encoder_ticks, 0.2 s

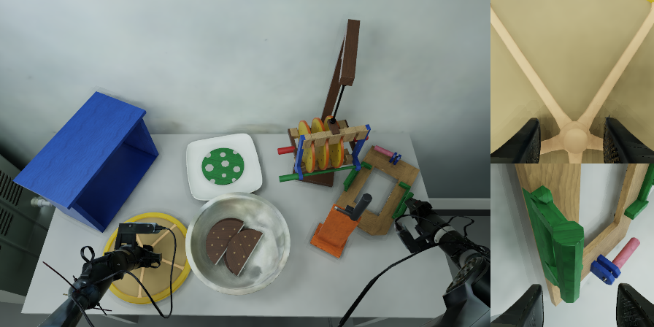R joints -48 109 -45 -81 -46 -82, 369 -466 73, 82 14 -56, 39 57 72, 41. L joints 2 76 -23 -19 16 20, 251 289 53, 42 -2 -91, -4 -100 0, 35. Camera -2 -11 944, 51 2 -86, 0 -100 -2
1504,3284,1537,1121,1530,1111,41,2068,2912,1783,1833,2227,2275,35

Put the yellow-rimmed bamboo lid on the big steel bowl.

1499,3285,1536,1110,1532,1117,42,2065,2916,1785,1842,2225,2263,36
